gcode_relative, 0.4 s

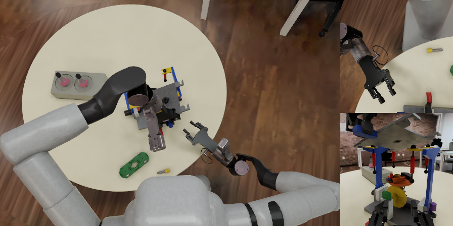R 350 -102 145, 72 68 12, 69 -73 0, 37. L 345 -20 273, -15 -33 -93, -11 94 -31, 14. Camera 63 -4 1176, 33 -2 -94, -11 -99 -2

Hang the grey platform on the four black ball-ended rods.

T1 G91 G1 X0.0 Y0.0 Z0.0 A0.0 B0.0 C0.0 S37.4
T2 G91 G1 X19.3 Y28.4 Z-11.7 A15.1 B-7.3 C2.6 S0.0
